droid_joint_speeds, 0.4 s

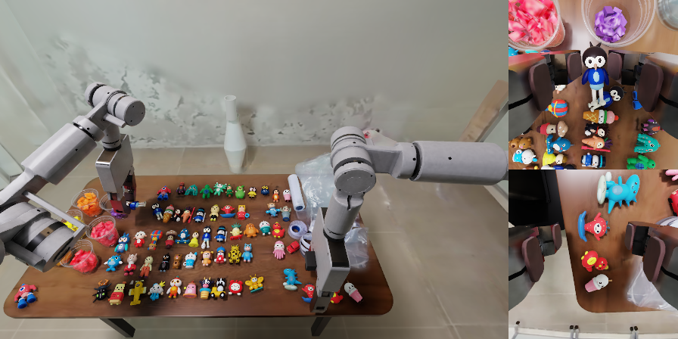R joints -6 77 -4 -92 85 85 -7, 346 -170 63, 0 0 -100, 100 -8 0, 101. L joints -143 -84 126 -64 -22 111 -119, 632 477 88, 0 19 -98, 100 1 0, 39. Torso joints 314. Base. Camera 60 1 801, 73 0 -68, 0 -100 -1

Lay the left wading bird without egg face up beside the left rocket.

[0.00, 0.00, 0.00, 0.00, 0.00, 0.00, 0.00, 0.00, -0.18, -0.05, -0.02, -0.02, -0.05, 0.17, -0.02, 0.63, 0.000, 0.000, 0.000, 0.000]
